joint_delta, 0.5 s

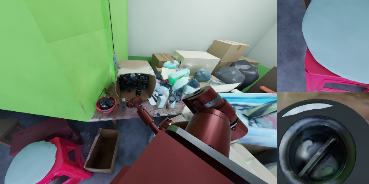R joints 124 -86 -83 -73 -12 59 18, 600 -434 32, 64 -28 -72, -40 -92 0, 73. L joints 64 89 -74 -78 8 51 -20, 584 410 30, 74 1 -68, 1 -100 -1, 74. Base. Head -47 43. Camera 103 -55 739, 48 -58 -65, -73 -68 7

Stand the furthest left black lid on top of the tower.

R498500499501498496502476 B500500500
